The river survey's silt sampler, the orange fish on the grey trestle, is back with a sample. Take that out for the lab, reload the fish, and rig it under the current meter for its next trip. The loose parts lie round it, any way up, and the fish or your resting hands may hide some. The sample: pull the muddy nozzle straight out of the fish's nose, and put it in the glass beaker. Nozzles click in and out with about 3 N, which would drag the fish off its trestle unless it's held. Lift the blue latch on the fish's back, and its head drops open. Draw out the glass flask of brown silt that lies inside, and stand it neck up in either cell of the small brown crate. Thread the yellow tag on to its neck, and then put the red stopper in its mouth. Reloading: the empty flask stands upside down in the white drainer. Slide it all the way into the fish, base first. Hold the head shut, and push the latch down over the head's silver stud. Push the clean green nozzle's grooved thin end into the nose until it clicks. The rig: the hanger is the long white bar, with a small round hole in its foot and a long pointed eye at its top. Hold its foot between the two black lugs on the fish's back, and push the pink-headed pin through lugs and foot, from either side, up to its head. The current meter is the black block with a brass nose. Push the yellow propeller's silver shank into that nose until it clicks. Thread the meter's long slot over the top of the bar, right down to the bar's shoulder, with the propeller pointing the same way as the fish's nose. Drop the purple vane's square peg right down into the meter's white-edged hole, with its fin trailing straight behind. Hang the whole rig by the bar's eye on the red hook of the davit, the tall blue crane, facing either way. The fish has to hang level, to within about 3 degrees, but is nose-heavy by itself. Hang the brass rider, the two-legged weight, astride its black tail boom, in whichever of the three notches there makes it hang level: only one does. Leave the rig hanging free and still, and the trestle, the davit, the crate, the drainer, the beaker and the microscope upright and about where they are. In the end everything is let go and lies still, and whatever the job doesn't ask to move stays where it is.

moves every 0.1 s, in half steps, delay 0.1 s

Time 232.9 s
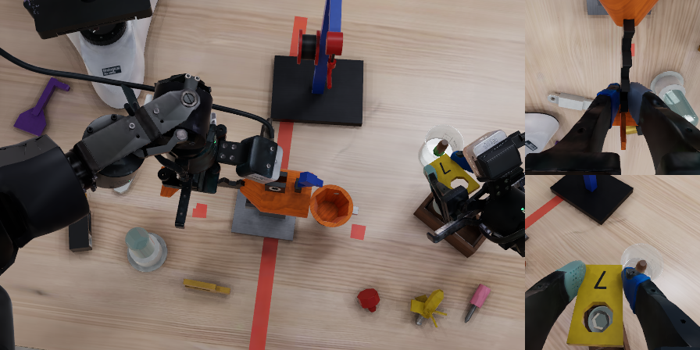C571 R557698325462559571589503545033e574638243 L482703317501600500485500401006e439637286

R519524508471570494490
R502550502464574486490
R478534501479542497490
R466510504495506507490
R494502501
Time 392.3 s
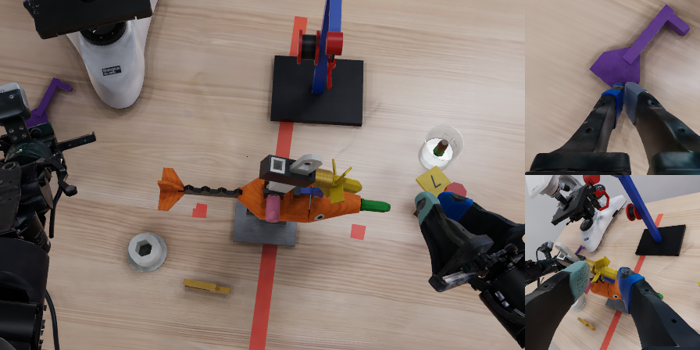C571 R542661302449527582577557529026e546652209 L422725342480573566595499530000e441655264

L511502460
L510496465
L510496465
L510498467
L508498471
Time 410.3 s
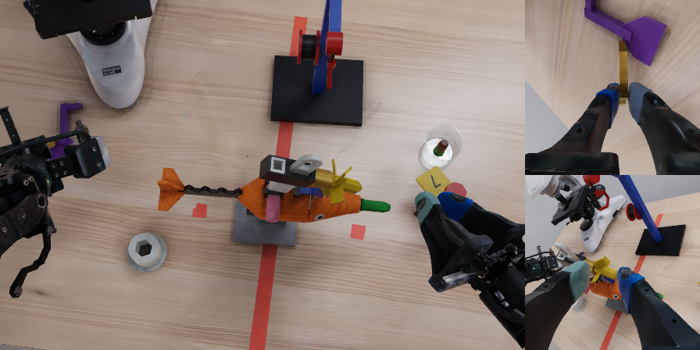C571 R542661302449527582577557529026e546652209 L425717333481579559525561425007e418641263

L496500497
L496502497
L496502497
L496502497
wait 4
R475498497495498507500 L505500493
R451496494488496516500 L508500487
R412492489479494527500 L512500484
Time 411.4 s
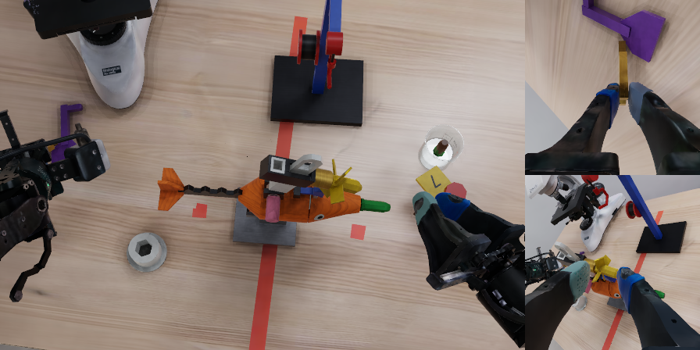C571 R540661301448529581575560527026e545652209 L425717332481579558526561425007e417641263

R390492488472492534500 L512500484
R373490486470490538500 L507488495
R372488488471490540500 L502474504
R375486487473492540500 L512454500510508497493
R384484490474492537500e477506509 L528438495519514492493
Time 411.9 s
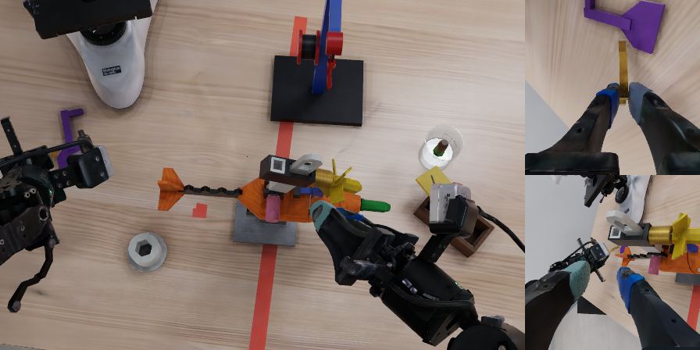C571 R513662298435532569552585510026e537653208 L427714329481579559526562426007e415639260

R410486493480494531500e495504509 L563432468534528484493
R437492494486494520500 L595426450549542476493
R469496498493498509500 L607430434551548471493
R488496501 L602430431549546474493
R499498504e521500503 L599430435549542474493
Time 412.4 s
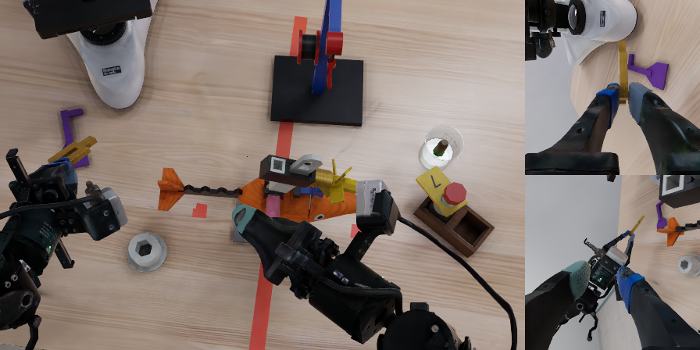C571 R496660296426528561535594499026e534654210 L444694321514550585520583448007e407631250

Re523500503 L599428437551542471493e503516459
L595430438551542473493e519542413
L591428438551540473493
L572434445547534476493
L566436451546532478493
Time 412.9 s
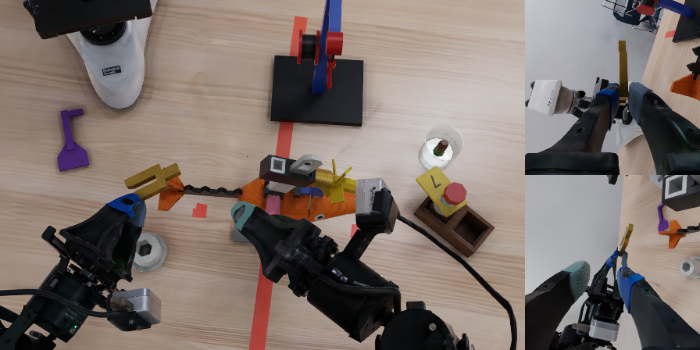C571 R496659297427527562535594499026e536654210 L471674305556500583527595482007e411637235

L550450466536522481493
L535466477525514487493e556534461
L517484490511506495493
L506496497
hold
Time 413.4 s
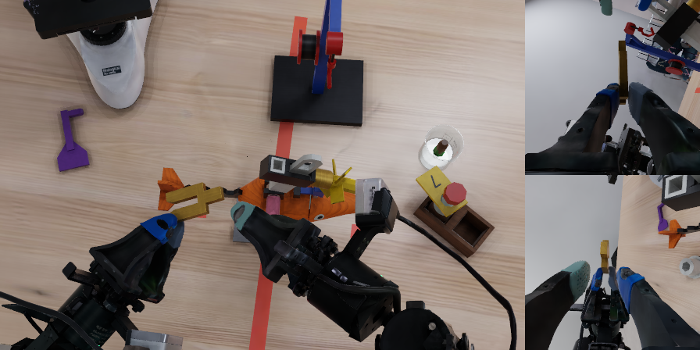C571 R496660297427528562535594499026e536654211 L481665298567475570537593499007e423646222

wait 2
R491502511
R482504520498502500500
R481504523
R482498520500504500500
R492498513e512504515
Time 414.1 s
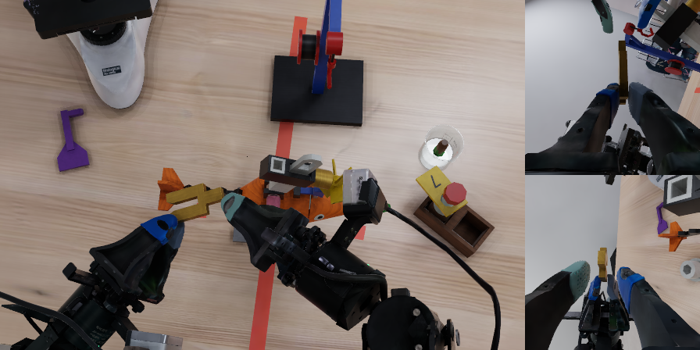C571 R493661300428530563536593497026e535656213 L481665297567475570536593499007e423646222

R491498509e518504512
R491506507
R489504509
R489502511
R489502511
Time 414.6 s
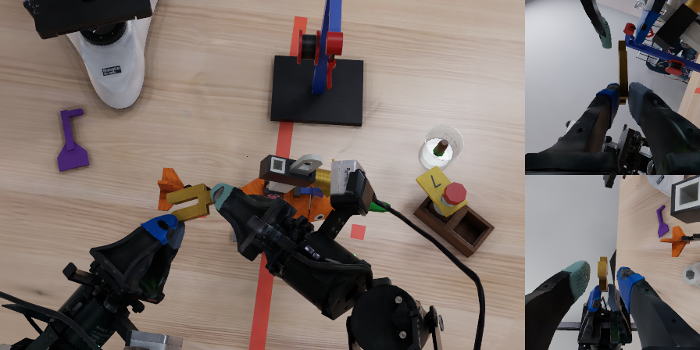C571 R490662302428530563536593497026e536657216 L481664297567475570536593499007e423646222

R493500509e509502511
R497498504500500502473e513502506
R500500500500498500473
R502502500500500500487
R500498500500500500493
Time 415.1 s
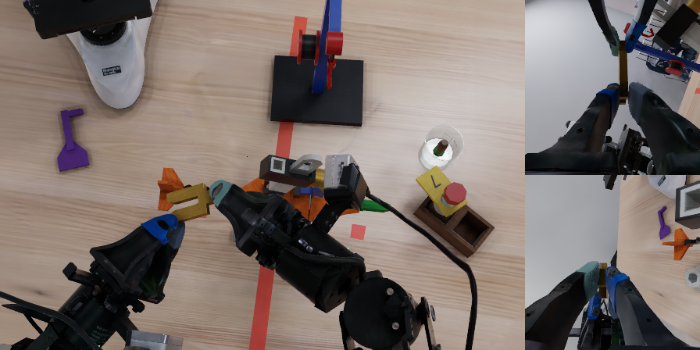C571 R489662303428529563535594496007e537657218 L481664297567475570536593499007e423646222

R500498500500500500493
R500498500500500500493
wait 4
L498500500502500500514
L500500500502500500514
L500500500500500500510
hold
hold
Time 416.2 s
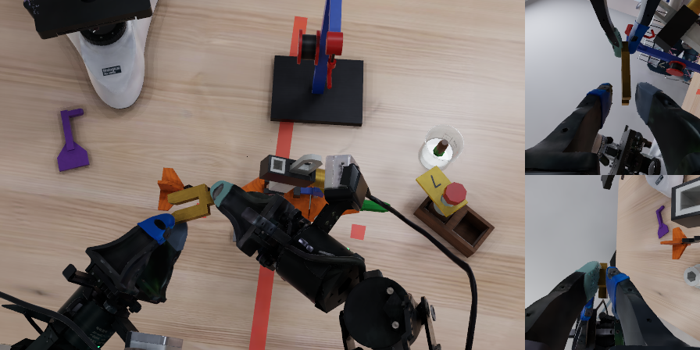C571 R490662303428530563535594495007e537657218 L481664297567474569537593499019e424645221

hold
L486506486
L470510471
L461518465
L462518467
L464516468
L464516468
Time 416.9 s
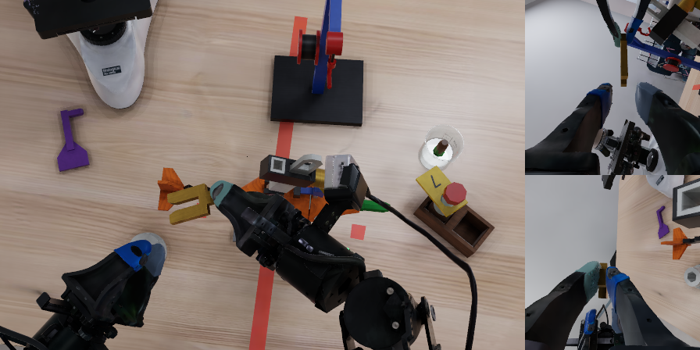C571 R490662303428530563535594495007e538657219 L474667289568474568537593500019e428644215

R500498504504500483493 L464522499487490492500
R501496510506498469493 L465528529476482483500
R498486518510496448493e530510563 L453538556464474470500e539526503
R497480527512496434493e530510593 L439548574453468462500e541532509
R496474533519494423493 L424554586448460456507
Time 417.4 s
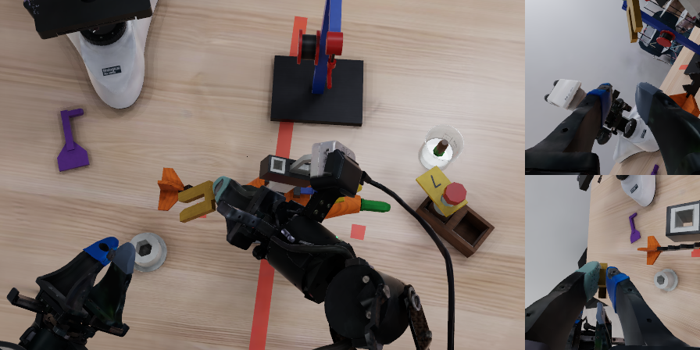C571 R490663306443552563566575497007e539658227 L462675298550482585556581485019e433647214

R495476539520492417493 L420558589446460456507
R491498537519494427493e448500571 L424558586446460454506
R505534544523502423493e452498538 L428556586446460454500
R500500500500500500494 L500500500500500500500
R500500500500500500494 L500500500500500500500
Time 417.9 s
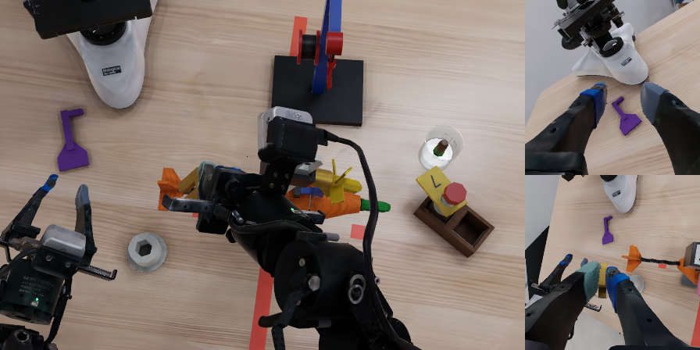C571 R487659307449560562579561506007e539659239 L446684316522502598581555481028e436652219

R502508502499502494493 L488530503480492488500
R498504498 L490506513493494495500
hold
hold
hold
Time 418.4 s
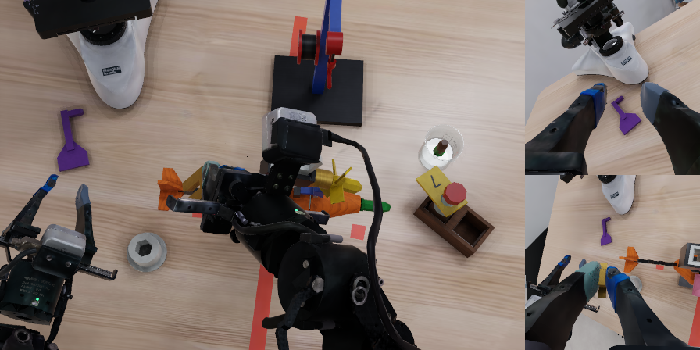C571 R488659308452561563581558506007e539659237 L445689316519510598584549479028e437652219

R499504490494504535493
R502506482491508570493
R519524477484514579493
R521532473480514579493
R516530482483510544493
R511520491491506511493e503494479
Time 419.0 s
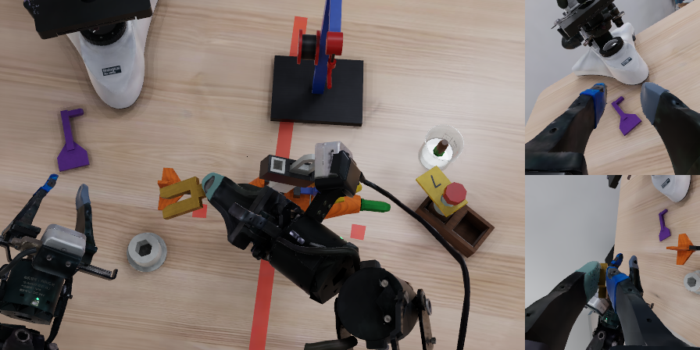C571 R489663303428531562536593495007e534658220 L445689316519509598584549479028e437652219

Re512498497
hold
hold
hold
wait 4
R499498506502500486493 L494514513491490491500
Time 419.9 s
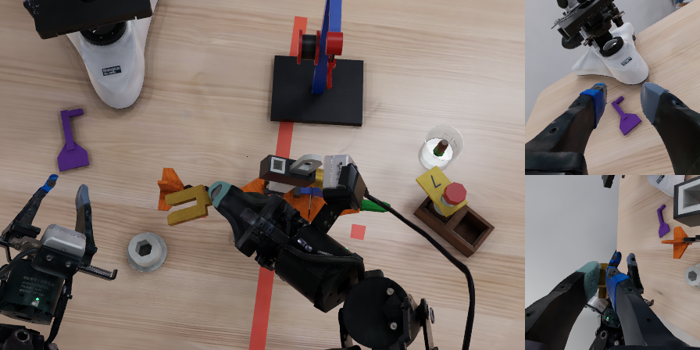C571 R489662303428530563535594495007e535658219 L445689316519510598584549479028e438653220

R499496510504500469493 L487526524482482484500
R499486520511496446493 L483542544472470473500
R499480526514494432493e536512592 L477556555464460468500
R499476536518494421493 L476562564459456463500
R497478543522494415493 L474564568457454461500
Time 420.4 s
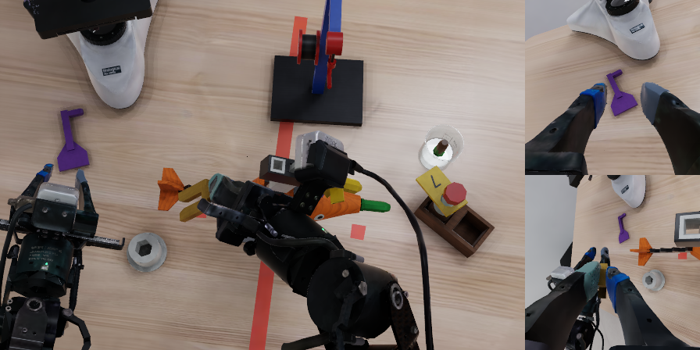C571 R490663307451560563576565499007e538659229 L439702325496536593597524495028e443657226

R497500541521494425493 L476558565459456463500
R500500500500500500494 L500500500500500500500
R500500500500500500494 L500500500500500500505
R504508501499500492494 L499530492485492492505
L502498520497494494500
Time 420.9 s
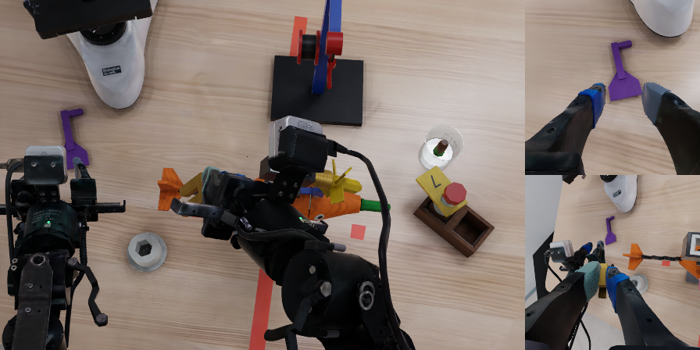C571 R488660306450560563578562503007e539659236 L436710329488552585599512507032e447660234

L501496508
L500500502
hold
hold
hold
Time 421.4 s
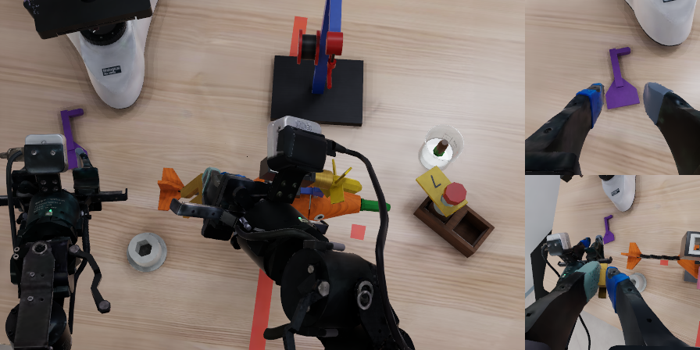C571 R488661307451561562579561503007e539659237 L436709331487552584599511508033e448661237

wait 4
R498484498
R498466498
R496468502
R497480504503502506493
R498494502
R500496500
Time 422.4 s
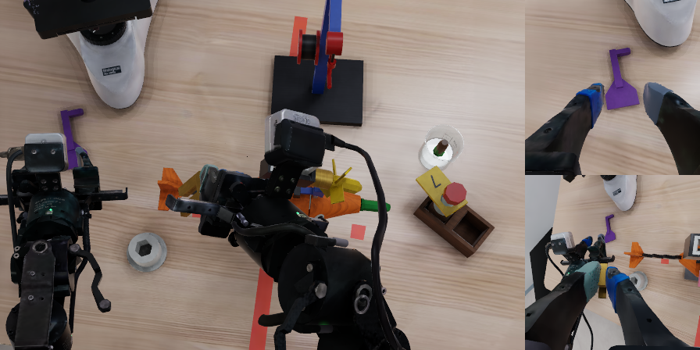C571 R488658306451562562579561502007e536659238 L436709331487552584599511508033e448661237

R500496500
R500496500
hold
hold
R503534512507500477493 L488526530484480484500
R505568526514500452493 L475554562466460466500
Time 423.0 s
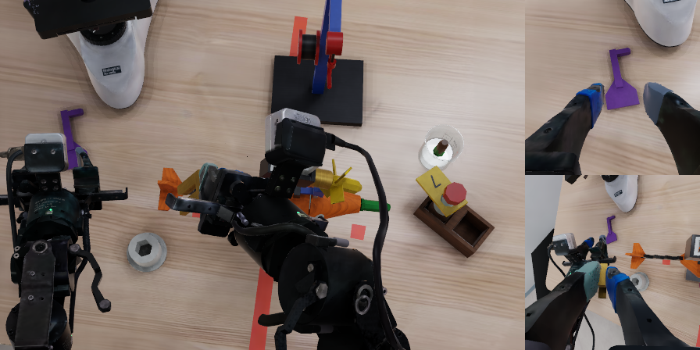C571 R489658308455561565582558502007e536659238 L435712332485558580599507513033e449661239

R503590526512496438493 L484528552479472476500
R500500500500500500493 L500500500500500500500
R500500500500500500493 L500500500500500500500
R497520506499502490493 L499504508
R499504504 L500490520
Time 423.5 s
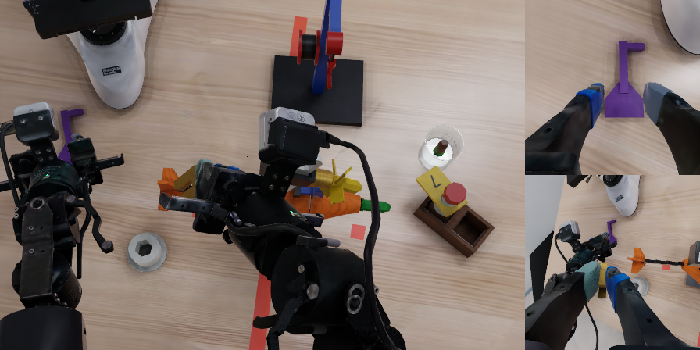C571 R487657307452560564580559504007e536659239 L433716338482566573597500524033e450661249

R498502500 L498498502
L498504496
R500504498 L498502496
hold
hold
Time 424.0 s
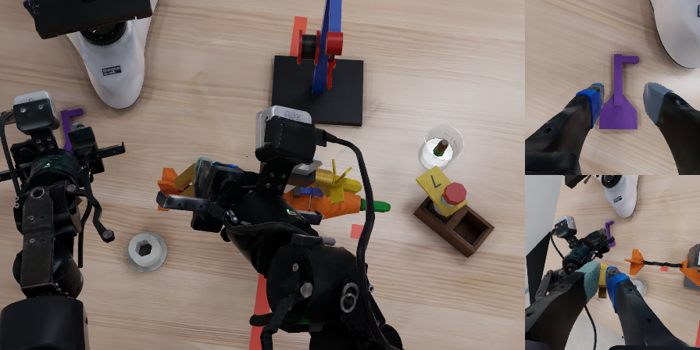C571 R487657308453560564581559504007e535659239 L434715340482566573597499524033e451661251

hold
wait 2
R502484500
R502468500500502502493
R499468504503502506493
R503484506503504506493e477500497
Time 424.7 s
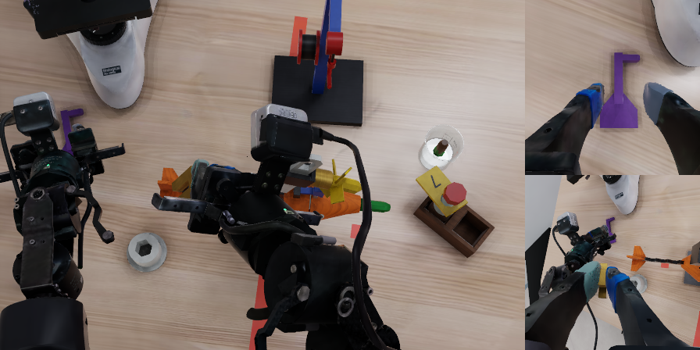C571 R486654307452560564581558506007e534659240 L434715340482566573597499524033e451661251

R502496504e481502490
hold
R498496500
hold
hold
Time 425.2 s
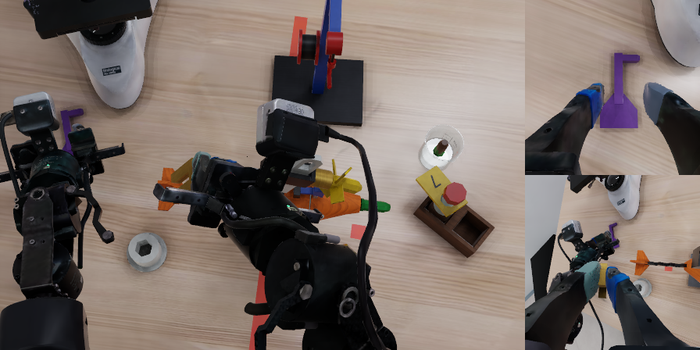C571 R487654308453560565580560502007e532659240 L434715340482566573597499524033e451661251

hold
R503536510507498475493 L497506494
R508576519510498452493 L494512487496498500500
R506602519509496442493 L495510489
R515604524514496436493e488502481 L498506496
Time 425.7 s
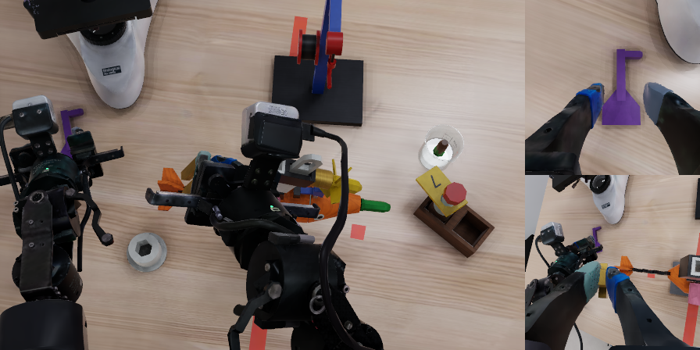C571 R488663312468564569592539506007e532659239 L433716339482566573597499525033e450661250

R515602524511498440493e475502481
R502598516507498447493 Le486498500
R495560507504498469493 Le486498498
R494522499499498490493
R496496502
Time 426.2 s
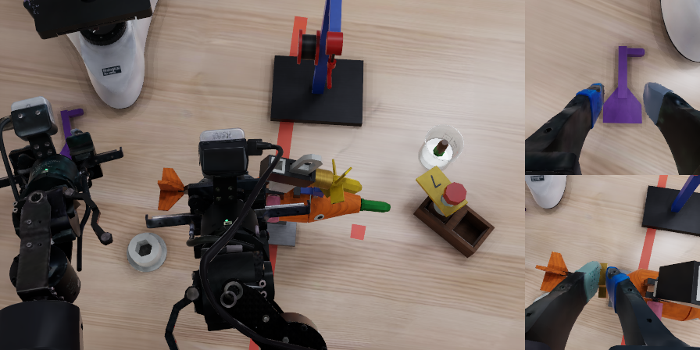C571 R491682315492568573600503508007e530659237 L433716338482567572597498526033e449661250

R496496502
hold
hold
hold
hold
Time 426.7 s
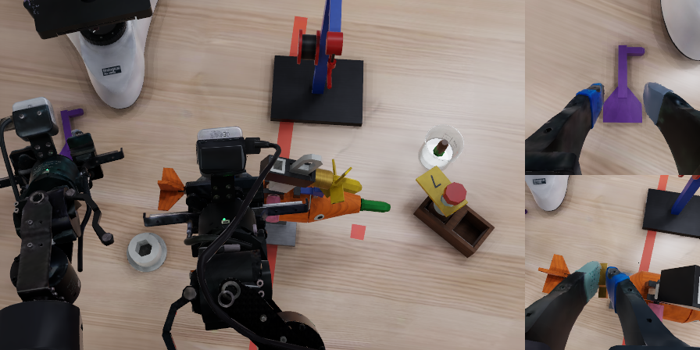C571 R490681316492567574600503508007e529659238 L433716338482567572597499526033e449661251

hold
hold
R504510500 L499514510500502502500
R508516499 L499528520
R510518499500502498493 L500526520500504500500
R510520497e492500483 L502520520
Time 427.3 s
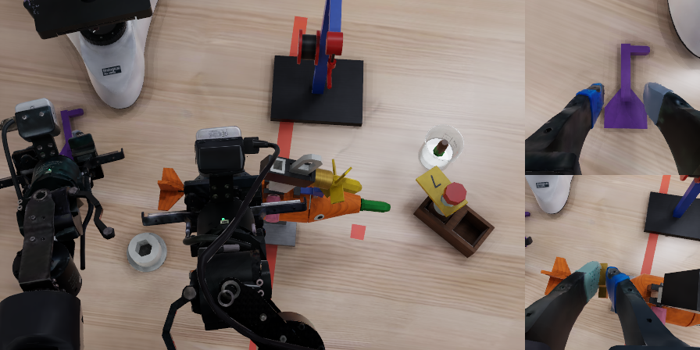C571 R490681316491566574600503509007e529659237 L432721341482567572597500525033e449660254

R508518497e490500481 L500518516
R506516497 L502514514
R504512498500502500493 L501512512
R504508500 L501506508
R502506498 L501504510
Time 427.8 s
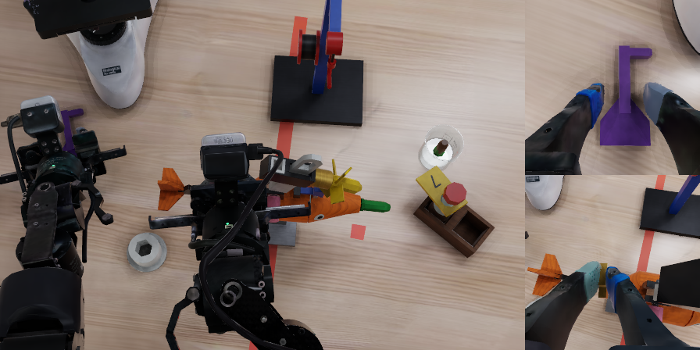C571 R491684316493566575600502508007e528660235 L432725343482567572597500525033e449658260

L502504514
L502506516
L502506514
L501502510
L502500504
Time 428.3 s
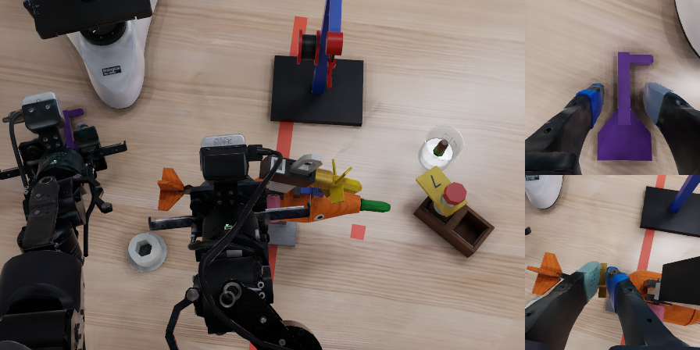C571 R491685316493566575600502507007e528660235 L432726345482566573597499525033e449657265

hold
L502500502
L504500503
L504500501
L502500502
hold
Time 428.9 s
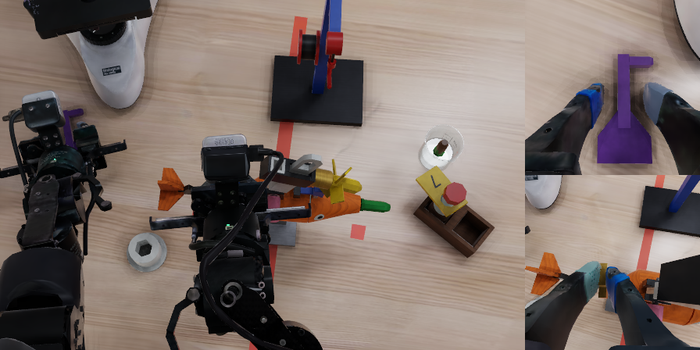C571 R492685316493566575600502507007e528660235 L432726345482566573597499524033e449657265

R498502500 L502500500500502500466
R496504500500500502493 L502500500500500500466
R498510500 L500500500500500500481
R500514500 L498500500500500500491
R500522498 L500500500500500500491
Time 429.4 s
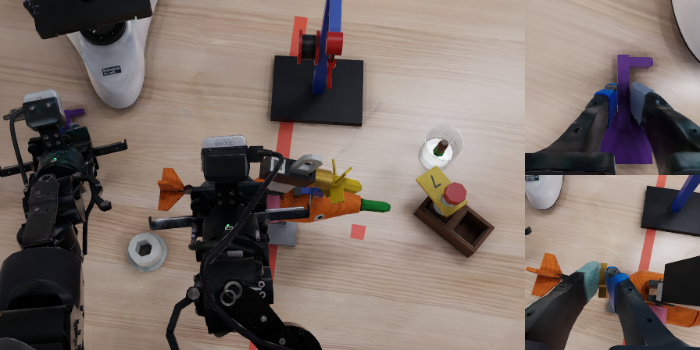C571 R491686316493566575600503507007e528660235 L432726346483566573597499524009e449657265

R500524498 L500500500500500500491
R500518500
R500514500
R498514500
R498516498
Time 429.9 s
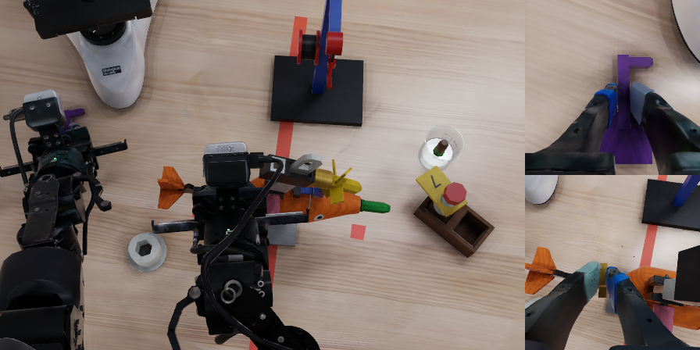C571 R491691316493566575600503506007e528660234 L432726346483566573597499524009e449657265

R498510498
R498510500
R498510500
R500508500
hold
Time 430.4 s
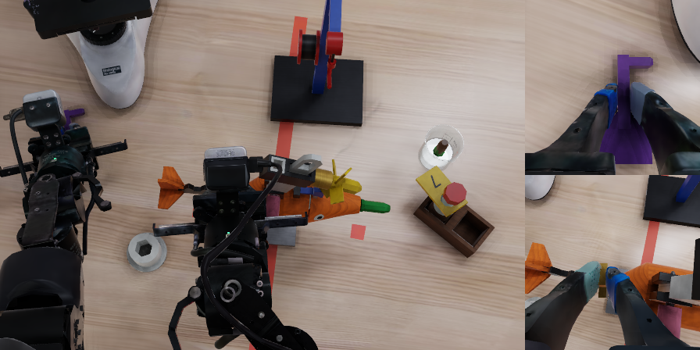C571 R491693316493566575600503506007e528659234 L432726346483566573597499524009e449657265

hold
hold
R498500500500500500514 L501488494
R500500500500500500510 L501476490
R501492492500500500507 L505452473502498500491
R504484481 L513432460
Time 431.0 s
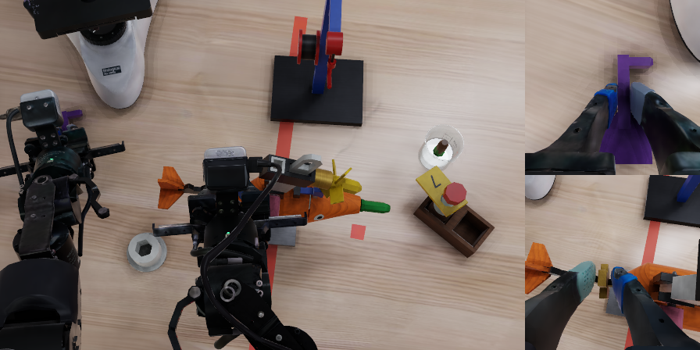C571 R491693316493566575600503507016e529659233 L432722342483568571597501523009e448659257

R506474469500494500500 L528414452511510509491
R509470459498490498500 L536406451516520518491
R527464458500462496500 L549402458522538533491
R541460461500434496500e614486478 L557398471530552545491e452482421
R581458468514448498500e630468460 L559398474534556550491e439474435
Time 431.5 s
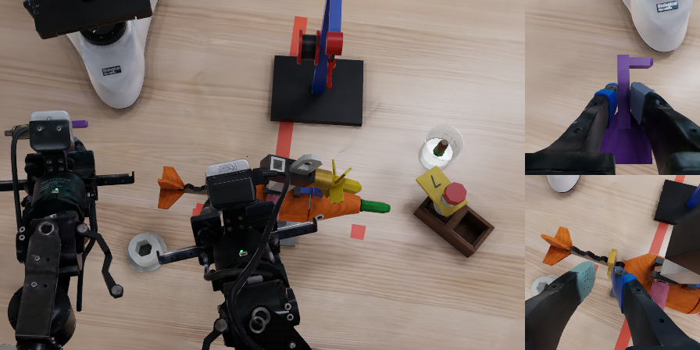C571 R492683307471566569594505534016e540657227 L442700332488553584598520501009e444659236

R599456471527468507500 L559402472532556550491
R600462463530476510500 L563404470530556547491
R606464463530482510500 L563402470532556548491
R600472461527484509500 L563402468532556548491
R594478462523484509500 L564404468530556549491
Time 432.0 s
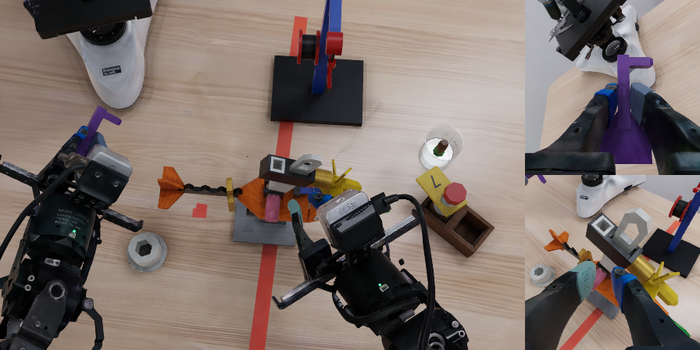C571 R515668302448535578584503554016e566644216 L456675325514527595569566471009e429651226

R570490467515486506500 L565414472530556549491
R556500477508492501500 L569426473530556547491
R526504485 L577446474530556547491
R511510493 L586460477530556549491
R501506496 L591478483531556551491
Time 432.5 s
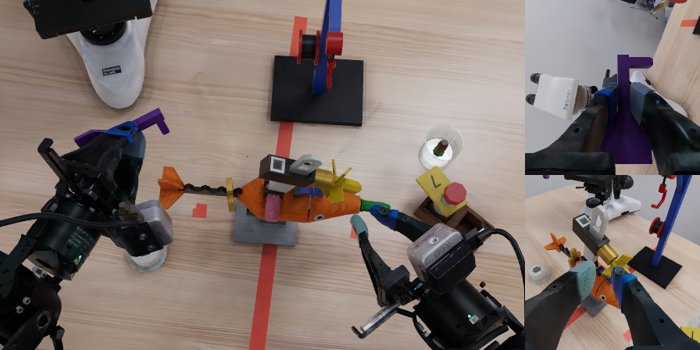C571 R526665298442525577580502560016e574632211 L472659319547518586521593469009e417643230

R502504498 L591486487530556549491
R502504498 L591492487530556549491
L589490489530556549491
L575496491520538532491
L562498494514520516491
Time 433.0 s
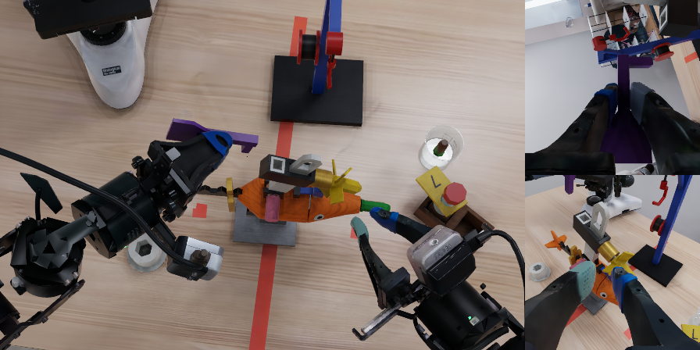C571 R526666298442526577580502560016e575631211 L497657315575526560467594500009e415644246

L545506492505510505491
L532504494
L516504498
L508500499
hold
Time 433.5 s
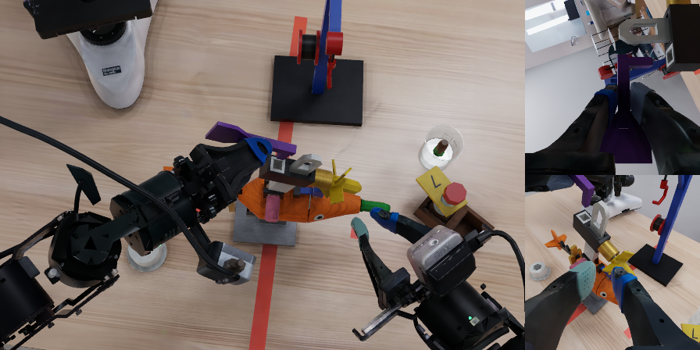C571 R526666298442526577580502560016e575631211 L504658313577527557465593503009e419647250

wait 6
L498504498
L498510496
L497514494
L497516492500500500491
L497516492
L499512494
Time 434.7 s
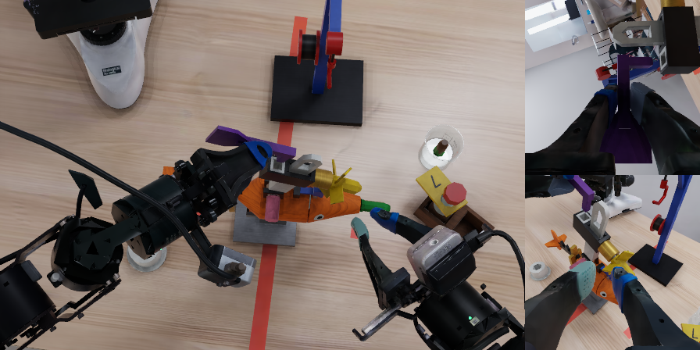C571 R526666298442526577580502560016e575631211 L503660313577527558465594504009e419647250

L500506496e493492505
Le493492507
hold
hold
hold
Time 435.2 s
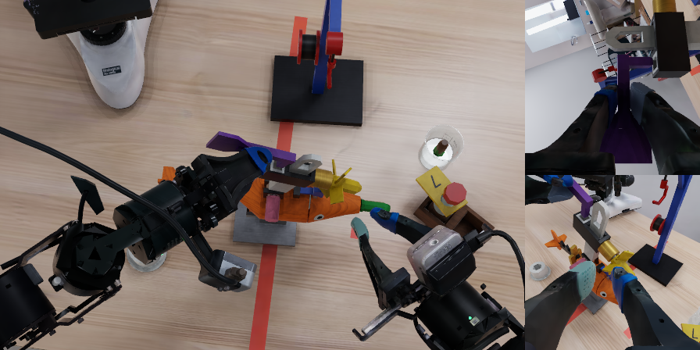C571 R526666298442526577580502560016e575631211 L504661312577527558464593504009e418646250

L496506500
L494512501
L494518501
L494518499
L496516497
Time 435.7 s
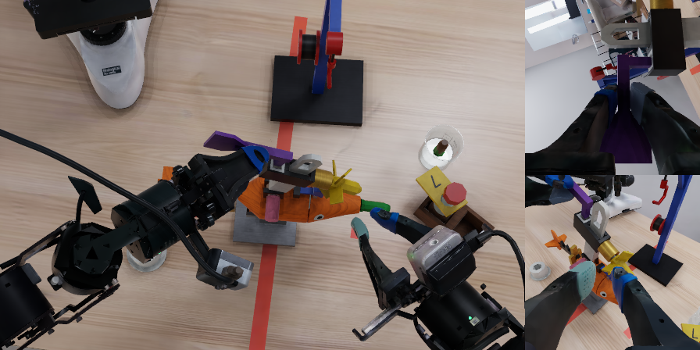C571 R526666298442526577580502560016e575631211 L503663313577526558466594504009e418646250

L494516499
L494518499e493492505
L494518499e491490507
L496510500
hold
